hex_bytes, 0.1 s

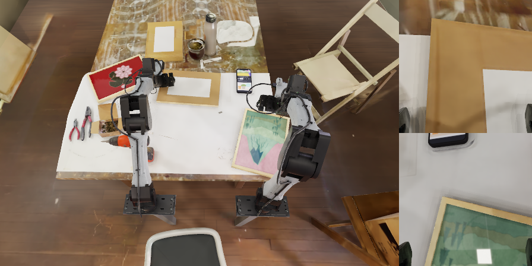R 286 805 553, -22 82 52, 97 26 0, 93. L -204 904 790, 26 73 63, 96 -26 -10, 94. Camera 933, -2 89 46, 100 2 0

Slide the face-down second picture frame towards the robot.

8956CE8957E88507F400D800800800800800800094
